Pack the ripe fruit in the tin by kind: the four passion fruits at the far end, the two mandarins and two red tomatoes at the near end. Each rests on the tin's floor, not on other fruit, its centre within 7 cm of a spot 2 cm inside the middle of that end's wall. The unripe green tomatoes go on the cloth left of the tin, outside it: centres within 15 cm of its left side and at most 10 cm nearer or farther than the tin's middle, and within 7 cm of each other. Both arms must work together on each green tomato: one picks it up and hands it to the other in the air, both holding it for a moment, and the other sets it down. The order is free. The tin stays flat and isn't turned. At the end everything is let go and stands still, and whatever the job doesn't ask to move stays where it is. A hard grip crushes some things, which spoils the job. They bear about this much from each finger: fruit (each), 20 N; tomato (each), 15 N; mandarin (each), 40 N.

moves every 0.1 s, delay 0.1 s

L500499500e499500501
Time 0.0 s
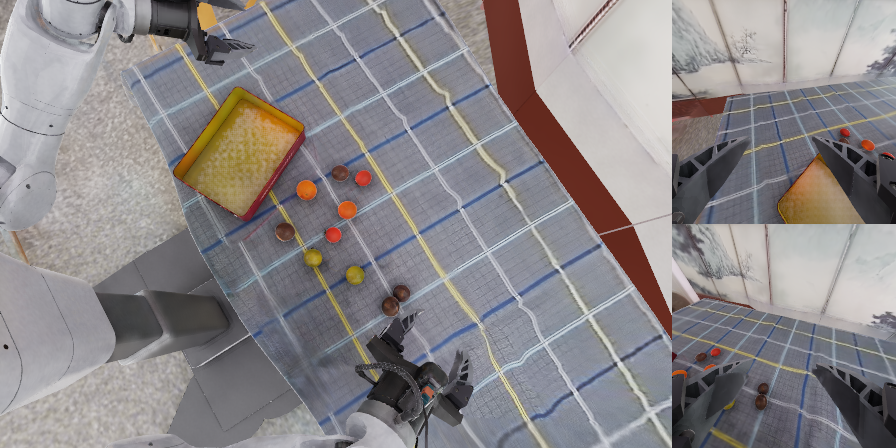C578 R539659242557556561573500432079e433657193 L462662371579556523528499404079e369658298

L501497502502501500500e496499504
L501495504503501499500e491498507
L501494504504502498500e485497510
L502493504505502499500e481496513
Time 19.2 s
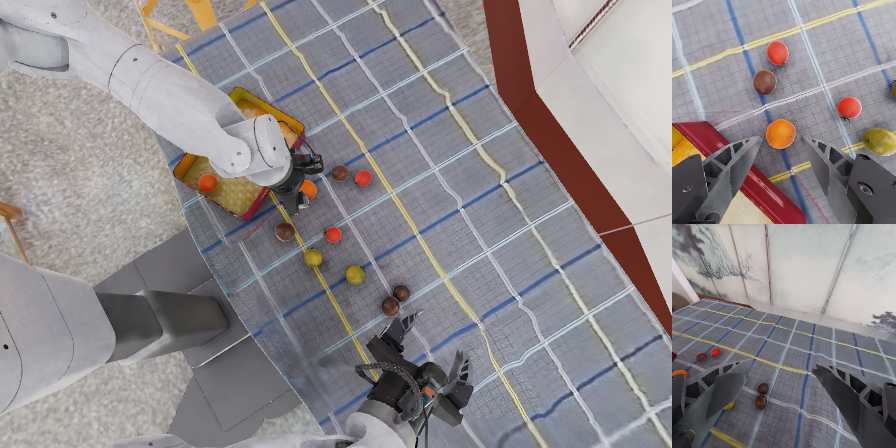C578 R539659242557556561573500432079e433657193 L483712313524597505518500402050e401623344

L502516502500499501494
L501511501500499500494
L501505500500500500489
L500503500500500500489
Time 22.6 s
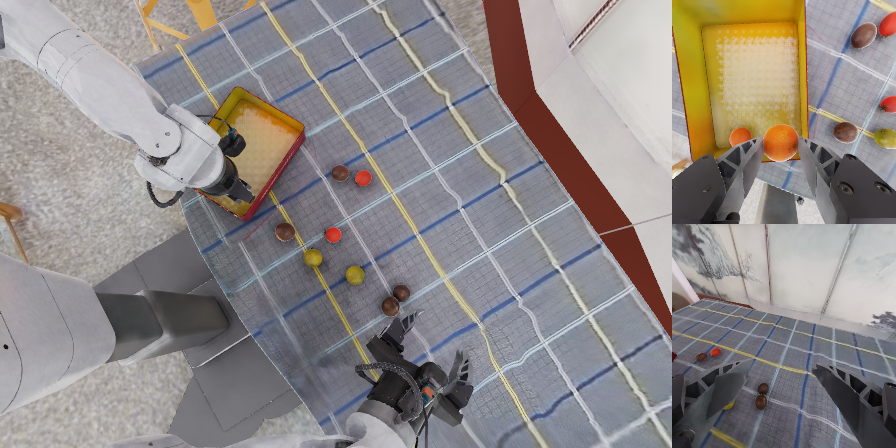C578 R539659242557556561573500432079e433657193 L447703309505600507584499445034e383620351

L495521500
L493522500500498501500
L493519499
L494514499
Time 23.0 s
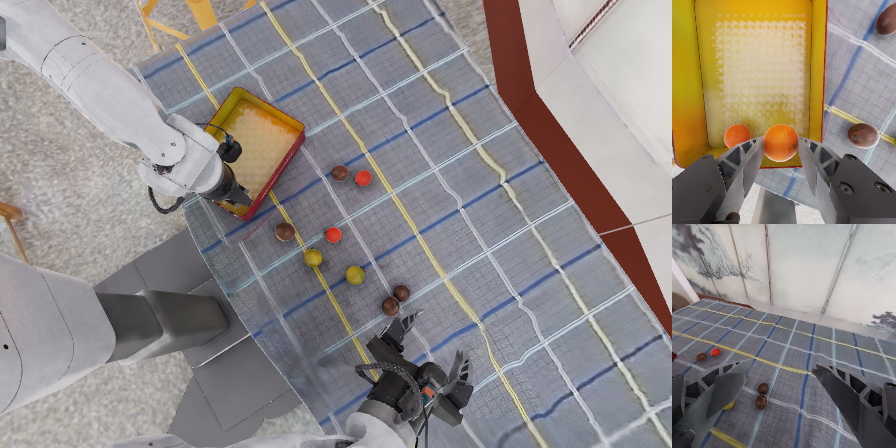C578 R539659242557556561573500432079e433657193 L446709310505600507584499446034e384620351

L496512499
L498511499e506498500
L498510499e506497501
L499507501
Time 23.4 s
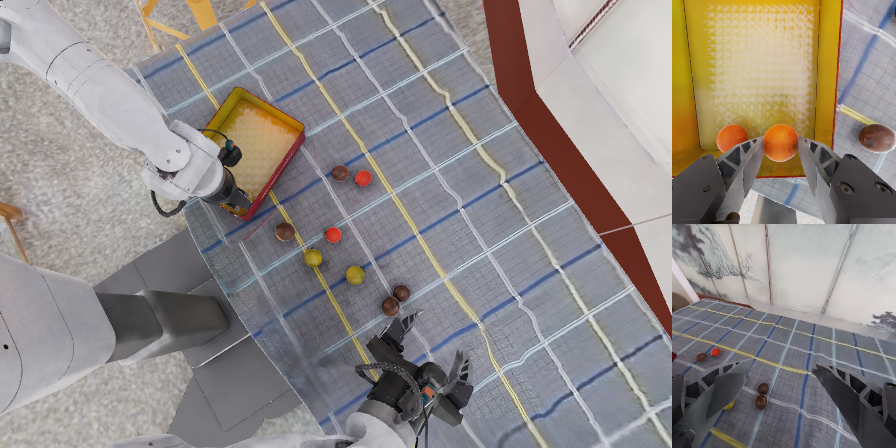C578 R539659242557556561573500432079e433657193 L445714309505600507585499447035e384621350

L499507500
L499508500
L498508500
L498506499500499501514
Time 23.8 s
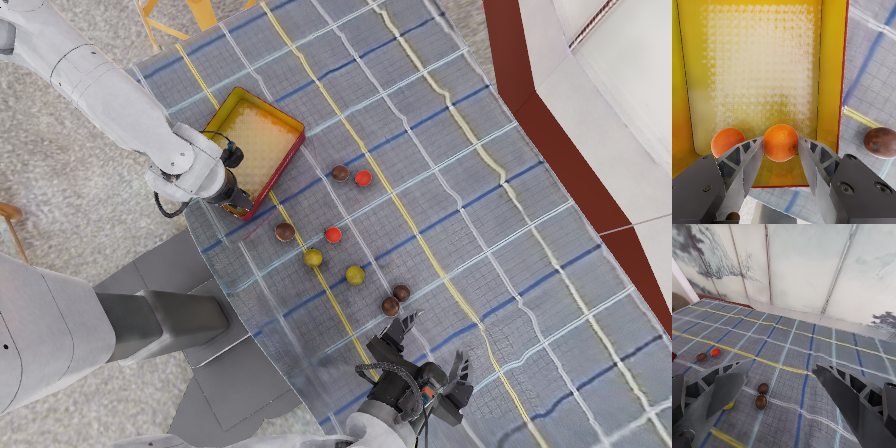C578 R539659242557556561573500432079e433657193 L446716310505600507585499447035e385621350

L498504499500500500512
L498502499500500500507
L497502499e503497501
L497502499e503497501
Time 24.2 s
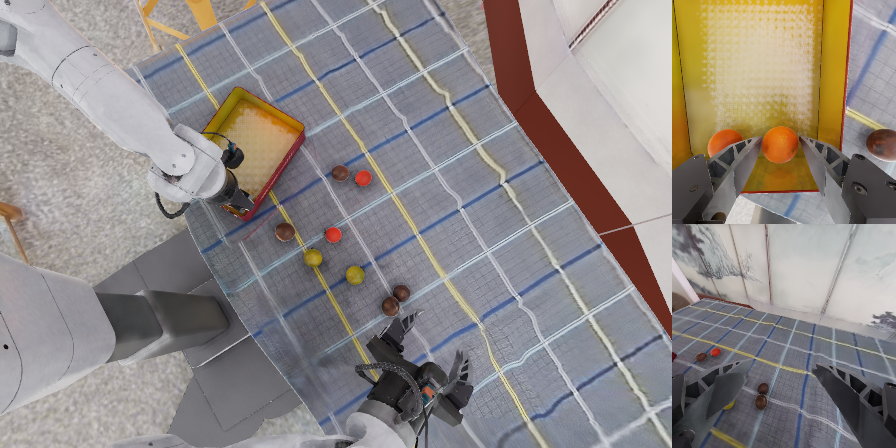C578 R539659242557556561573500432079e433657193 L445717309505600507585499447045e385621350

hold
hold
hold
L500489500
L500478500
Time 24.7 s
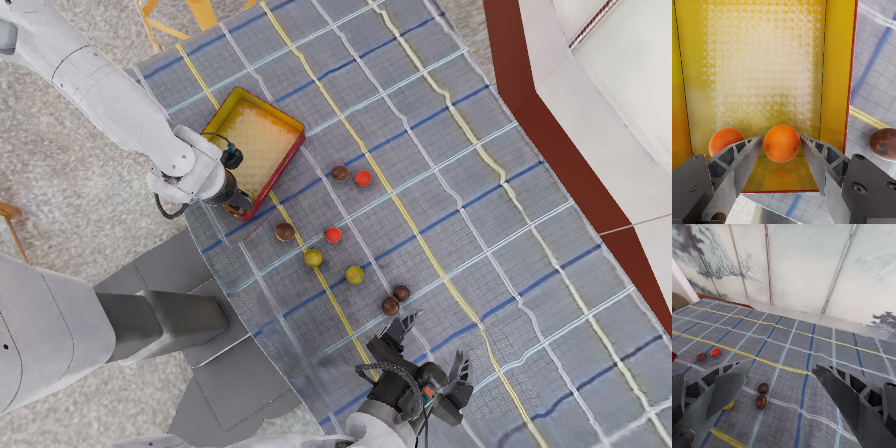C578 R539659242557556561573500432079e433657193 L445717309505600507585500447045e386620350

L507464499501502499500
L512456496501504498500
L524465491501506496500
L531478489501508495500
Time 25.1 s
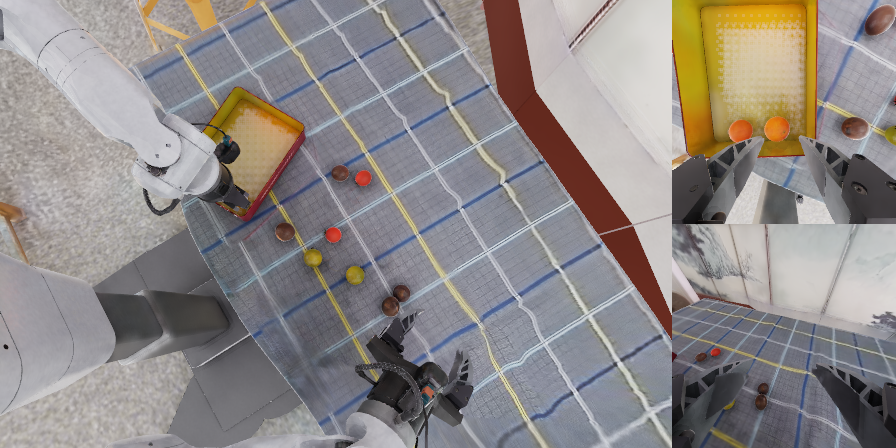C578 R539659242557556561573500432079e433657193 L448703308506600508583500444045e387616352

L532484487502509496500
L519491495502505497500e520489499
L521496493501506497500e521488498
L527500491502509497500
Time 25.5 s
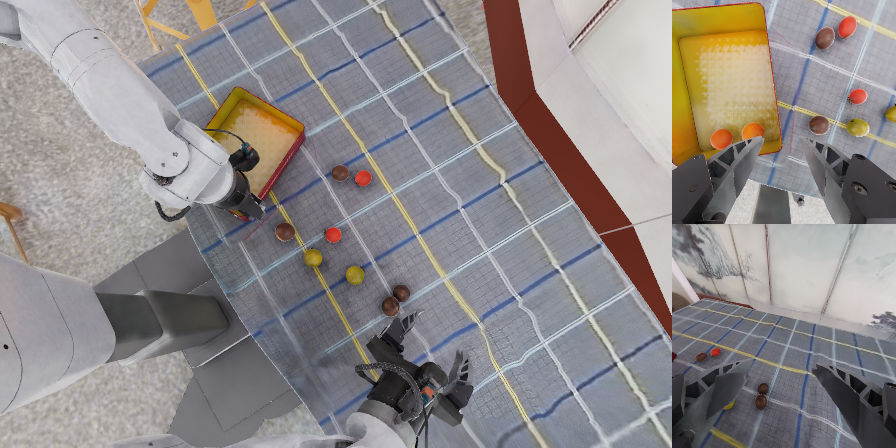C578 R539659242557556561573500432079e433657193 L458698303512599508576496435045e396614351

L534499486502510496500
L520500493502506497500
L521500493502506497500
L527501489502509497500e524493490
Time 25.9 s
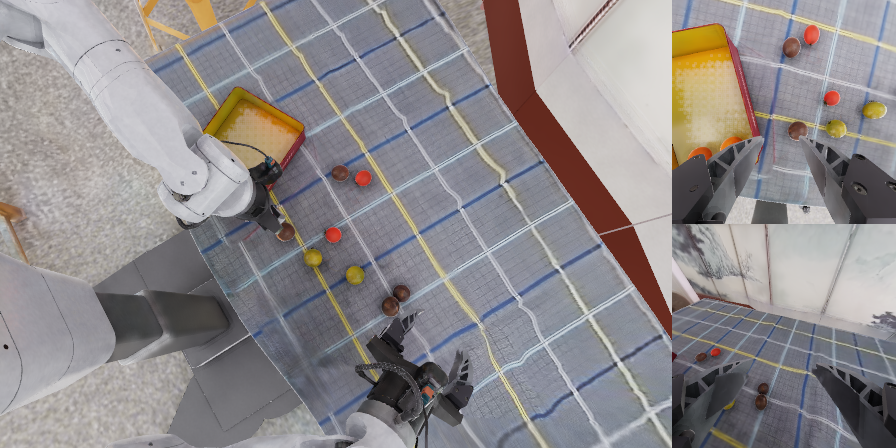C578 R539659242557556561573500432079e433657193 L470698298518598509567494426045e405613347

L534500486502510496500e527492487
L521500495502506497500
L520502494502505498500
L525504491502506498500
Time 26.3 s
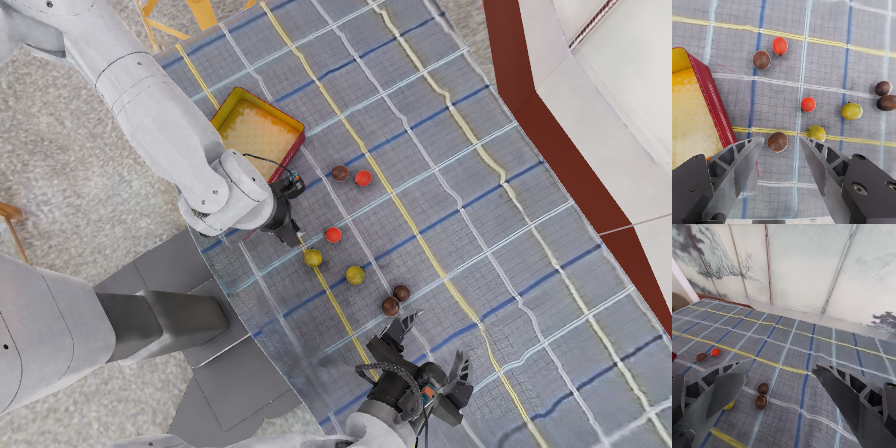C578 R539659242557556561573500432079e433657193 L480698293524597508558493419045e413612342

L527503490502506497500
L522503495502505498500
L511502498501503499500
L508505500
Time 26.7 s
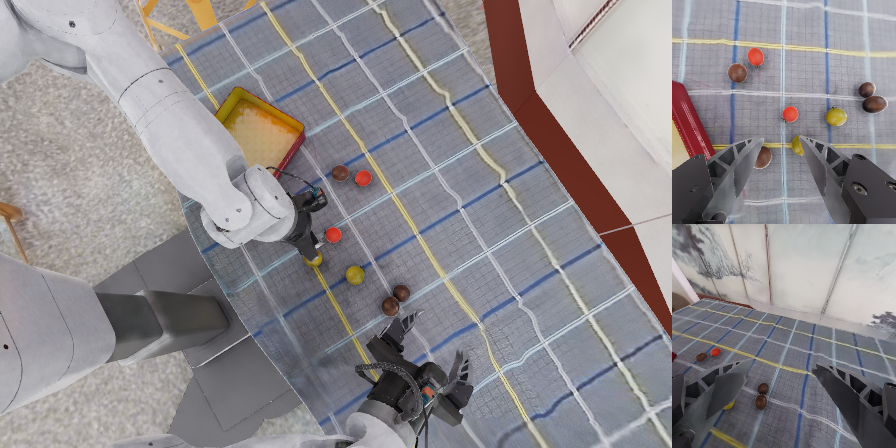C578 R539659242557556561573500432079e433657193 L489699289528596508551492415045e418613338

L509508500500501499500
L508509499
L505508500
L505506499501501500500
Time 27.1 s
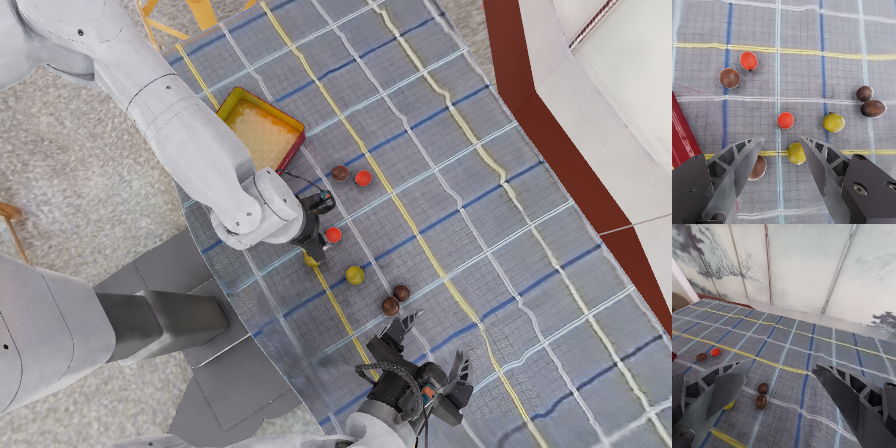C578 R539659242557556561573500432079e433657193 L492701289529595508551492414045e420613336

L505505500
L504505499
L503506500
L503506500500501500500
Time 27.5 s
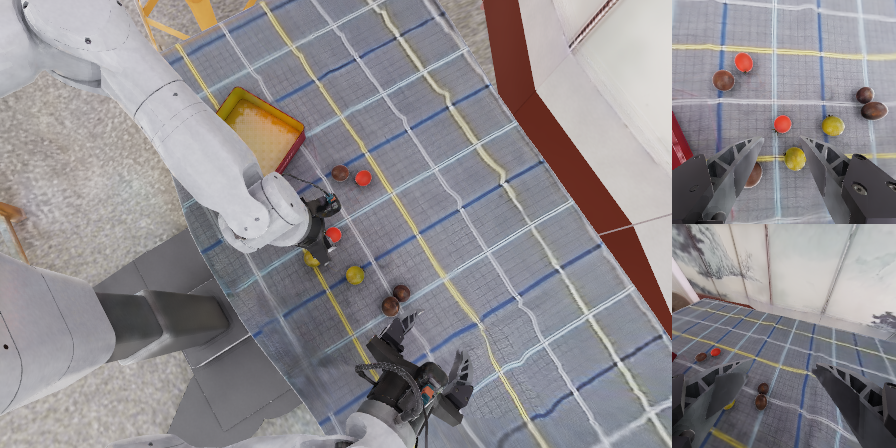C578 R539659242557556561573500432079e433657193 L494703288529595508550492414045e421614334

L502504501
L500502501
hold
hold
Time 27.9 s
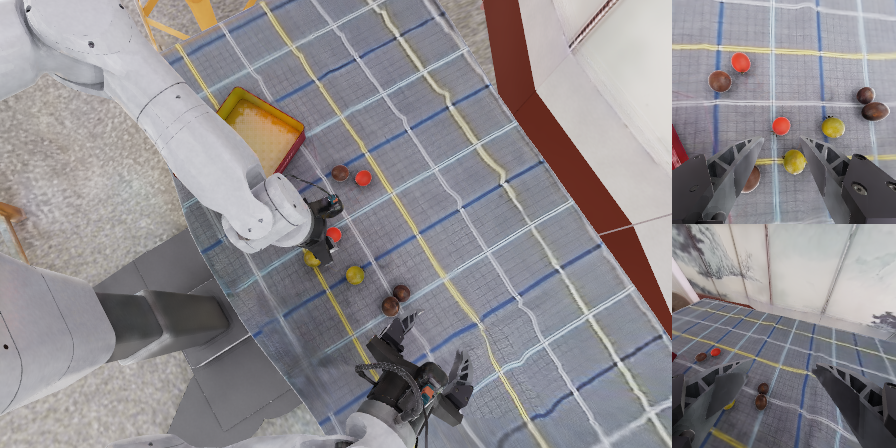C578 R539659242557556561573500432079e433657193 L495704288529595508549492413045e422615333

hold
L501508501
L504514501
L505521502
L506524503
L505524504501500501495
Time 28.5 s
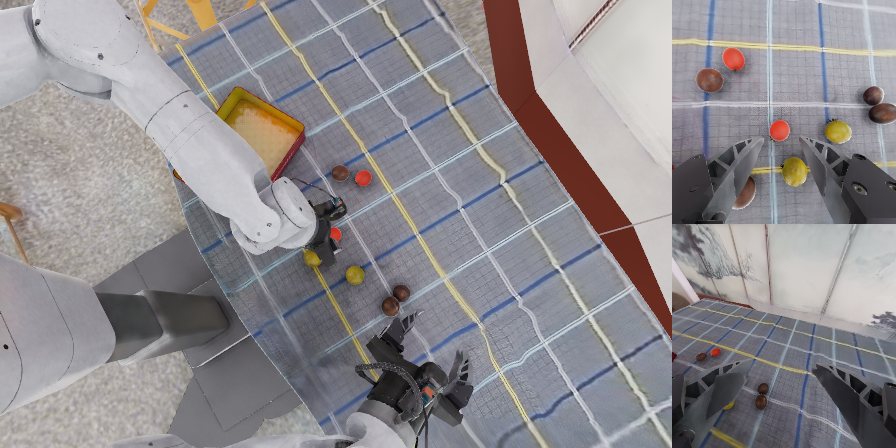C578 R539659242557556561573500432079e433657193 L497711288530595507549491413045e423617331

L504521504501500501495
L503515503500500501495
L502511502500500501495
L501506501500500500495
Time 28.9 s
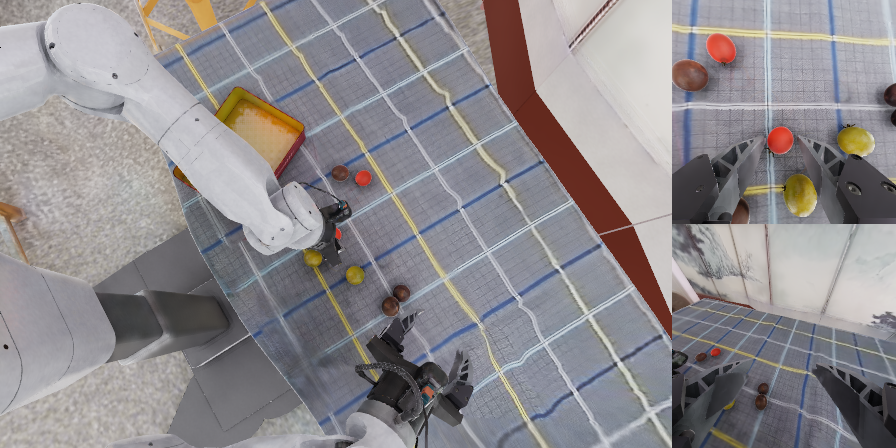C578 R539659242557556561573500432079e433657193 L499717289529595508549492413039e424620327

L500503501500500500495e498505499
L500502501500500500495
L500501501500499500495
L501500502500499500495
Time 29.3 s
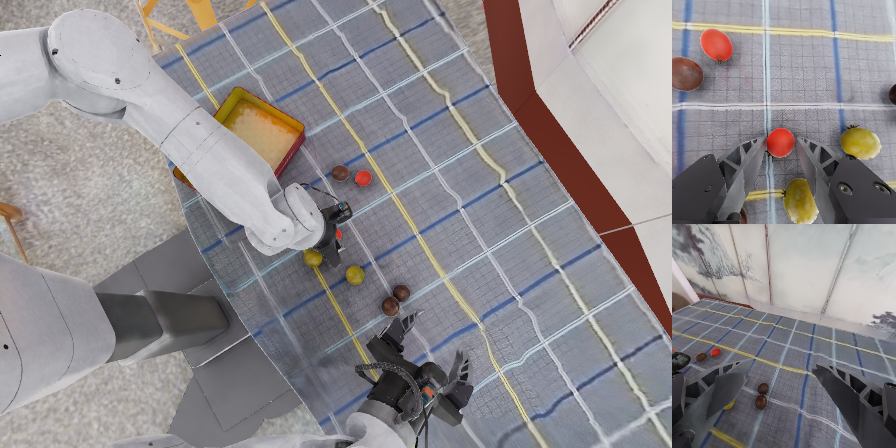C578 R539659242557556561573500432079e433657193 L499719289529595508548492413032e423621327

L501500502500499500495
L501496501500500500495
L500491500500500500495
L501481500500500500495
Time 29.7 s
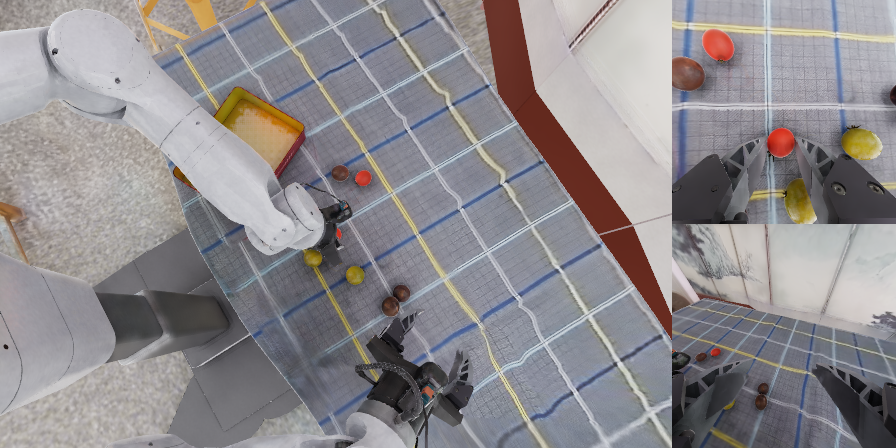C578 R539659242557556561573500432079e433657193 L499717289528596508549493413027e423620328

L502473501500500499495
L503465500500500499495
L502460500500500499495
L504473500500500499508
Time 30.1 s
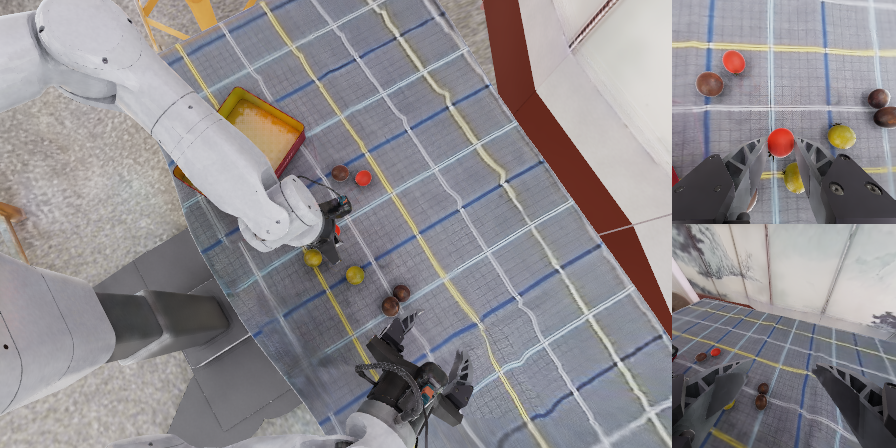C578 R539659242557556561573500432079e433657193 L498705289528596508549493413026e423617331

L503490500e498502501
Le497505499
hold
hold
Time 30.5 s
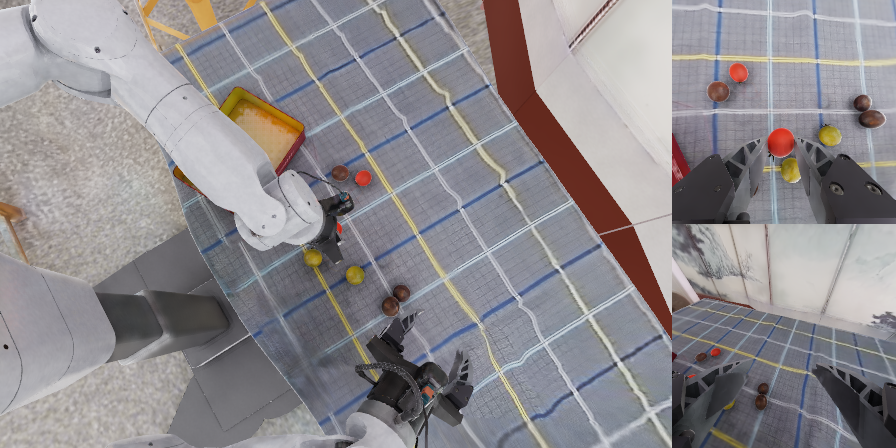C578 R539659242557556561573500432079e433657193 L499702289529595508549493413026e422616332

hold
L491494507500498501500
L482487512499497501500
L476487515499495501500
L472490516499494502500
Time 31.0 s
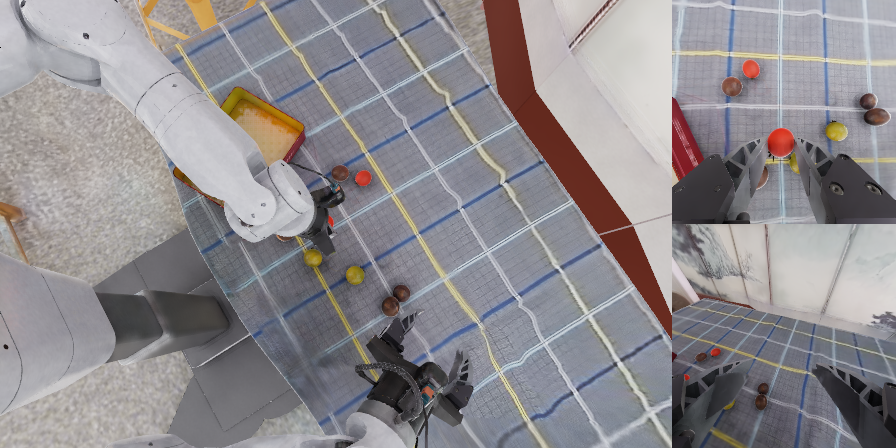C578 R539659242557556561573500432079e433657193 L494700293527596509552493415026e419615336

L473493514499495502500
L474495515499494502500
L471498516498493502500
L469499518498493503500
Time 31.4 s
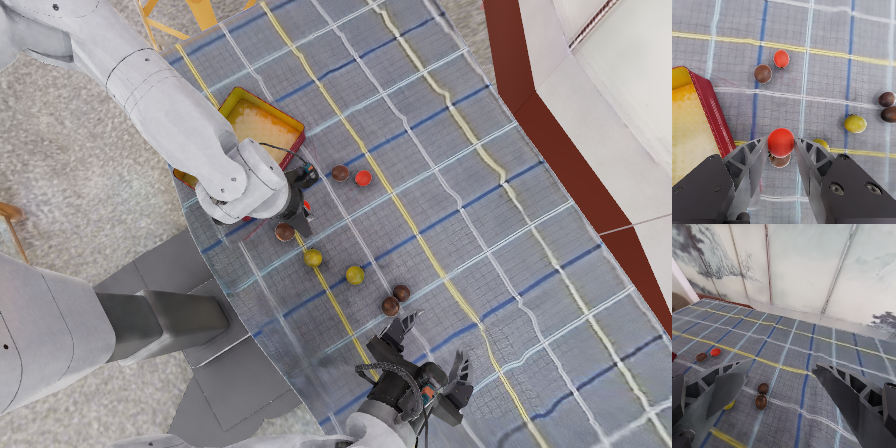C578 R539659242557556561573500432079e433657193 L481698301523597509561493421026e409613344

L468500517498493504500
L470499516498492503500
L469500517499492503500
L469500517499492503500
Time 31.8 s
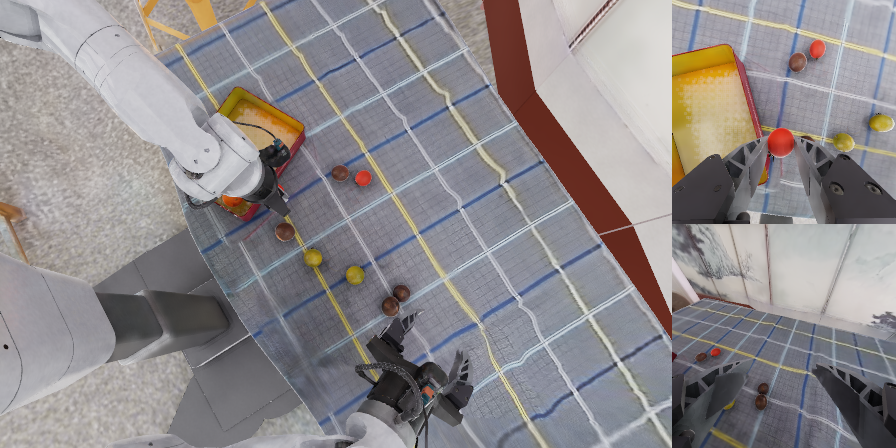C578 R539659242557556561573500432079e433657193 L469698307517598509569495428026e400612350

L468500517498492503500
L468500517498492503500
L469501517499493503500e475489510
L470502516499493503500e476489508
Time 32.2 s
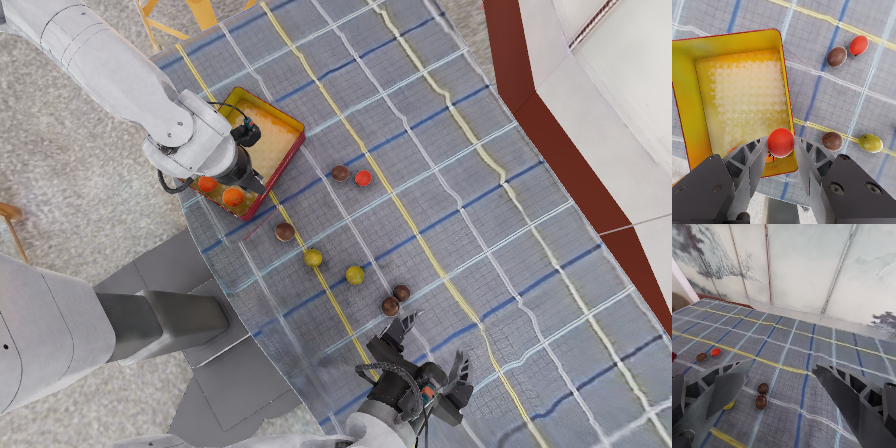C578 R539659242557556561573500432079e433657193 L456698315511599509577497436026e388610354

L469503518499493503500
L471510517499494503500
L472517515499494503500
L473519513499495503500
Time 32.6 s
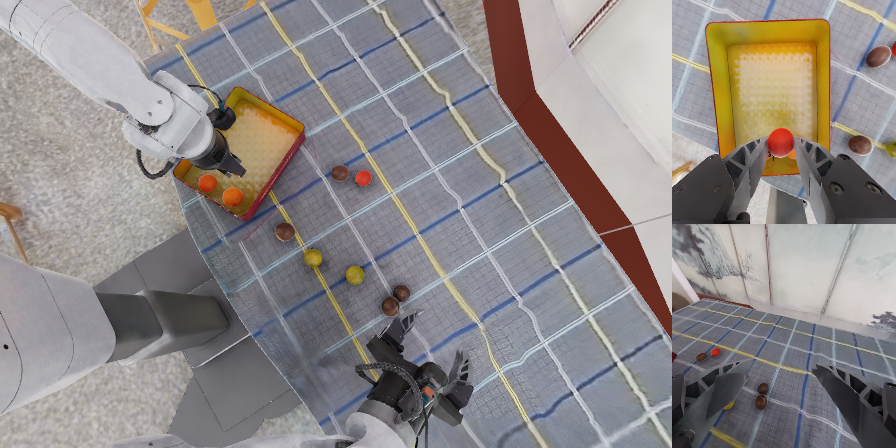C578 R539659242557556561573500432079e433657193 L444700322507599508583499444026e379607357

L483512508499497502500
L492515504
L497520502
L495521501
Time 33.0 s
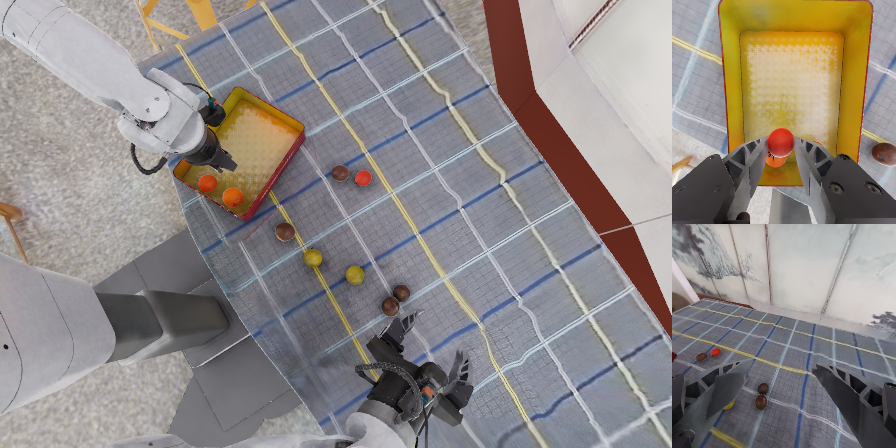C578 R539659242557556561573500432079e433657193 L439707325505600507585500447026e374607357

L496517500
L497513500
L497511500
L498509500
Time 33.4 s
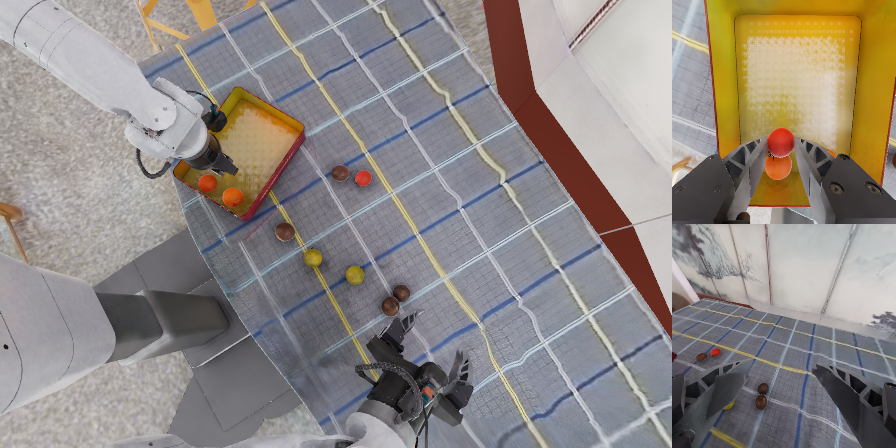C578 R539659242557556561573500432079e433657193 L438713325505600507585500447026e375610356

L499508500
L500507500
L500507500
L499507500
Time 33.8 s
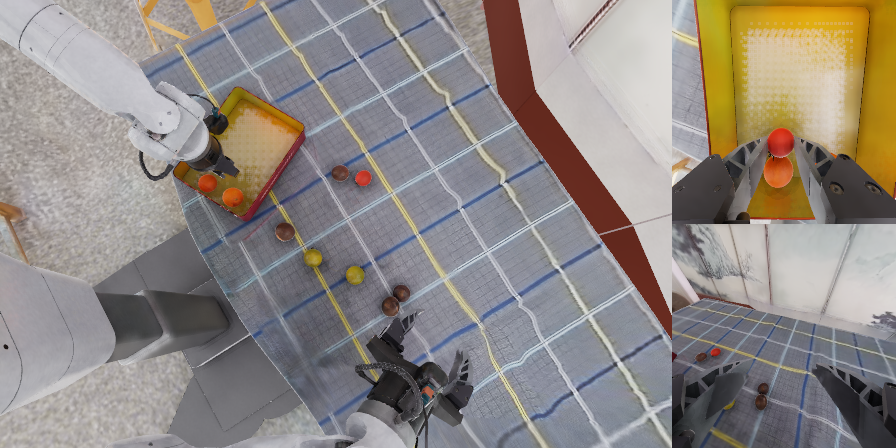C578 R539659242557556561573500432079e433657193 L438715326504600507585500447026e376611356

L499506500
L499504500500500500514
L500503500500500500512
L499502500500500500506
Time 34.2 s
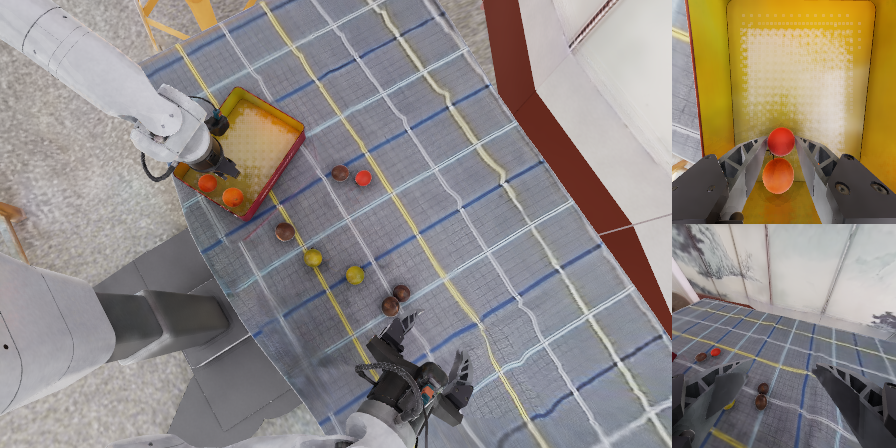C578 R539659242557556561573500432079e433657193 L438717326505600507585500447035e376611355

hold
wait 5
L500490500
L500480500
L507465500501501499500
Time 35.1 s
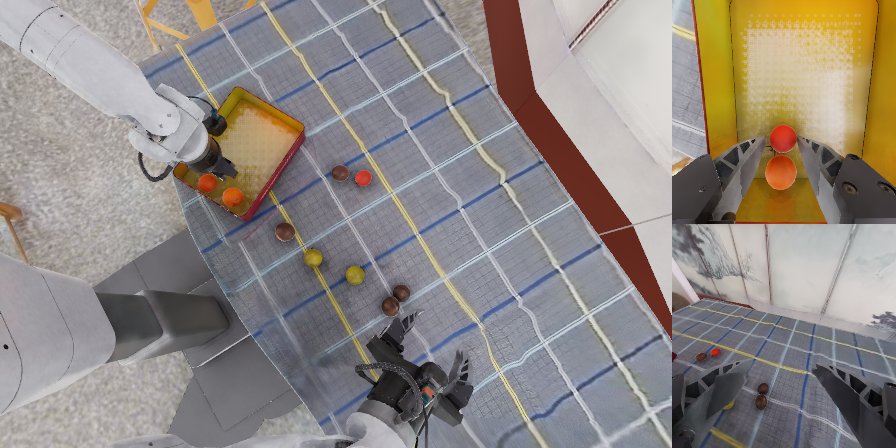C578 R539659242557556561573500432079e433657193 L436714325504600507585501447038e376610356

L512457499501503498500
L524464498502505496500
L532475498502506495500
L533481496502507495500
